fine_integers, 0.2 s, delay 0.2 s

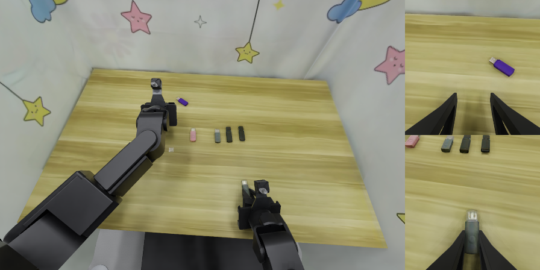R 318 -117 13, 76 7 -64, 9 -100 0, 17. L 596 137 50, 76 1 -65, 0 -100 -1, 43. Base. Camera 217 23 547, 48 -3 -88, -3 -100 1
31752,-11654,1273,-28064,-1248,-13128,1713,59574,13694,4952,-28403,149,-13177,4282,0,0,0

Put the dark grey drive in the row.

31750,-11384,2834,-28130,-1275,-13032,0,55690,17278,4892,-28371,176,-13118,4340,0,0,2
